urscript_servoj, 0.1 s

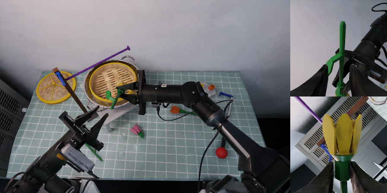R joints 34 87 -76 76 45 48, 278 66 366, 19 95 -24, -71 -4 -71, 19. L joints -29 35 -24 35 -33 -3, 177 111 412, 63 -71 32, -48 -68 -55, 26. Camera -17 -15 849, 50 1 -87, 1 -100 0
servoj([0.5971, 1.5101, -1.3246, 1.3241, 0.7838, 0.8387]) # right
rq_move(208) # right
servoj([-0.5019, 0.6195, -0.4186, 0.6110, -0.5720, -0.0493]) # left
rq_move(189) # left

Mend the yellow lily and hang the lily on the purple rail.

servoj([0.5923, 1.5519, -1.3599, 1.3103, 0.7714, 0.9707]) # right
rq_move(255) # right
servoj([-0.5244, 0.6520, -0.4174, 0.6175, -0.4498, 0.0229]) # left
rq_move(186) # left
